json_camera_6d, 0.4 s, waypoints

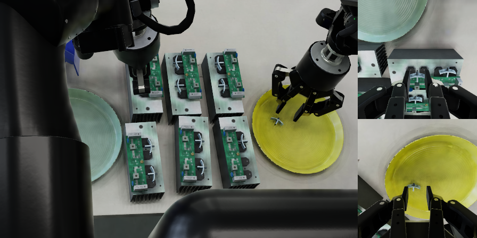R 212 -16 943, -24 53 81, 90 44 -2, 34. L -66 -70 869, 0 38 92, -12 -92 38, 25. Camera 850, 17 -40 -90
{"right": {"position": [0.212, -0.016, 0.943], "rotation": [0.367, -0.726, 0.582, 0.899, 0.436, -0.022], "gripper": 0.034}, "left": {"position": [-0.066, -0.070, 0.869], "rotation": [-0.992, 0.114, -0.051, -0.125, -0.917, 0.380], "gripper": 0.025}}

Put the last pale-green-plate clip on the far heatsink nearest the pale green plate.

{"right": {"position": [0.198, -0.002, 0.961], "rotation": [0.371, -0.719, 0.588, 0.896, 0.443, -0.023], "gripper": 0.033}, "left": {"position": [-0.069, -0.066, 0.879], "rotation": [-0.992, 0.116, -0.053, -0.127, -0.917, 0.379], "gripper": 0.000}}
